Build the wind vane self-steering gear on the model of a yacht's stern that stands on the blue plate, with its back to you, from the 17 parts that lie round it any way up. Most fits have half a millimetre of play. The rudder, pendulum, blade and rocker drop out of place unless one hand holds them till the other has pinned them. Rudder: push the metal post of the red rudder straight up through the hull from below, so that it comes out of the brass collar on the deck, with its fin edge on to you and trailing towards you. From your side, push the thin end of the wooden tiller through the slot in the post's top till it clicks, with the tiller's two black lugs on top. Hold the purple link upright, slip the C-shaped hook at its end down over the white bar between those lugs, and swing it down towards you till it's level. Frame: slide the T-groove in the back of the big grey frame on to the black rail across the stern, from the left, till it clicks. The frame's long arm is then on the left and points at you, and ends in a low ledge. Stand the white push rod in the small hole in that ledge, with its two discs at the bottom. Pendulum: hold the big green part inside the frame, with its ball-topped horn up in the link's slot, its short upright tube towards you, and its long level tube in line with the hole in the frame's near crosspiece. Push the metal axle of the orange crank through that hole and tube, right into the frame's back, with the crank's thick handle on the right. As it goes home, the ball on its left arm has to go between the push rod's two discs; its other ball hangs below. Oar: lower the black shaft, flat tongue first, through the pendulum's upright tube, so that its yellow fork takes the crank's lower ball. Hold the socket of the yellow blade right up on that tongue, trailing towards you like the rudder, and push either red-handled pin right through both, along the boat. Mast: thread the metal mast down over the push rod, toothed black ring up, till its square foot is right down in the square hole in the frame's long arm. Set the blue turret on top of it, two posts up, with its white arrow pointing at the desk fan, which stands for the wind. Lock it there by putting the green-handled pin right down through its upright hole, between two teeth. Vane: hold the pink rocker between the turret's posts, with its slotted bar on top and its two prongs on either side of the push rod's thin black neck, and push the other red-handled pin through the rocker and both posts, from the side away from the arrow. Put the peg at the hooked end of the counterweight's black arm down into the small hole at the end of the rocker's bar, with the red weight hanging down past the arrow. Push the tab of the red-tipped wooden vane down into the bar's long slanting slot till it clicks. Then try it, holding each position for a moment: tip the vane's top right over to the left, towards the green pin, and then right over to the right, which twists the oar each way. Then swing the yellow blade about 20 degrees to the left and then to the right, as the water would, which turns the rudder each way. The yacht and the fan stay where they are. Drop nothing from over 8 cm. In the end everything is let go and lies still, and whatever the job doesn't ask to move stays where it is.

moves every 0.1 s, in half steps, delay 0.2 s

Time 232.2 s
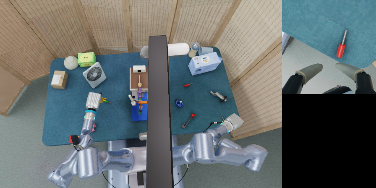C568 R643792315503600496581499559021e624711256 L432783353510594533514466593034e402731239

R545548485493518497500e478550495 L552508478493512481490
R539552483495518499500 L551510476492512484490e493494504
R520530490496510500500 L554512474491512482490e496496505
R503510501e488522488 L561516470490512480490
Re486520481 L555516471490512483490
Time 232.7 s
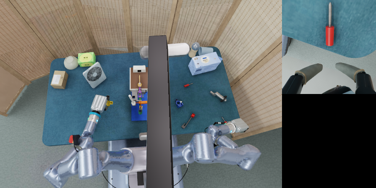C568 R654801310506599488589500545021e620719257 L446784347530592525518468593034e399728241

L552516473490510483490
L556518473490508483490
L561520470487508482490e513516502
Re489516486 L563520469486506481490e520522495
Re485518483 L562524467485504483490
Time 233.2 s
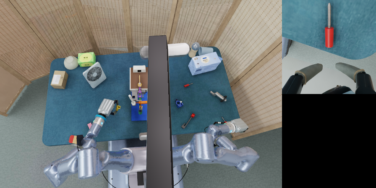C568 R654802310505599488590501544022e619721255 L461788340548587513521474594034e399729244

L564526466485504483490
L540516481491502489490
L538518482490500492490
L551522476488500488490
Re486518485 L565526468483500484490
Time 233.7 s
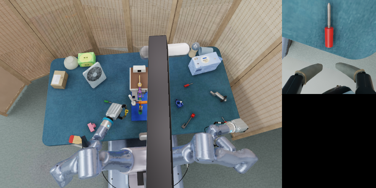C568 R654802310505599488590501544022e617723253 L475793333559581503521482596034e404734243

Re483518484 L539516479489500490490e531520481
L536514483490498492490e538522474
L536520483491498496490
L546518479488498491490
L535514484491496494490
